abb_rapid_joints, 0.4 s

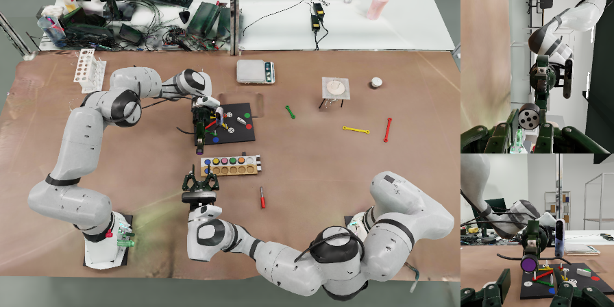R joints 136 72 -57 -90 -40 119 126, 207 146 170, 100 3 0, 3 -100 1, 56. L joints -14 62 -24 -74 -26 59 49, 299 155 160, -100 -1 -4, -4 -3 100, 29. Camera -300 28 1286, 45 0 -89, 0 -100 0
T_ROB_R: MoveAbsJ [135.6,72.1,-56.5,-90.3,-39.6,118.7,126.0], vmax, fine, tool0;
T_ROB_R: g_MoveTo 56.1;
T_ROB_L: MoveAbsJ [-14.2,62.2,-24.1,-73.6,-25.5,59.4,49.3], vmax, fine, tool0;
T_ROB_L: g_MoveTo 28.6;

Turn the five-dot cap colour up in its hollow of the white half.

T_ROB_R: g_MoveTo 55.6;
T_ROB_L: MoveAbsJ [-12.9,59.1,-25.4,-80.8,-27.9,62.1,50.7], vmax, fine, tool0;
T_ROB_L: g_MoveTo 0.2;
